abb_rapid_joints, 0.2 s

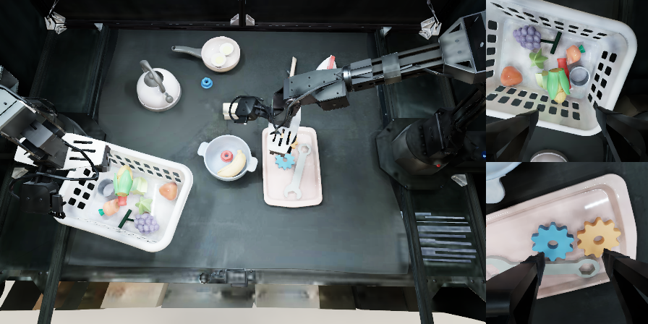R joints -2 9 20 0 62 15, 4 -110 65, 0 -3 -100, 96 -27 0, 52. L joints -34 -29 34 -1 85 56, -113 302 186, 0 0 -100, 3 100 0, 62. Camera -318 -13 784, 35 0 -94, 2 -100 0
T_ROB_R: MoveAbsJ [-2.4,8.6,19.7,0.3,62.4,14.6], vmax, fine, tool0;
T_ROB_R: g_MoveTo 51.5;
T_ROB_L: MoveAbsJ [-34.3,-29.3,33.8,-1.3,84.8,56.4], vmax, fine, tool0;
T_ROB_L: g_MoveTo 61.7;

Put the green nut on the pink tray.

T_ROB_R: MoveAbsJ [-7.2,10.9,14.7,0.3,64.5,-0.1], vmax, fine, tool0;
T_ROB_L: g_MoveTo 62.7;
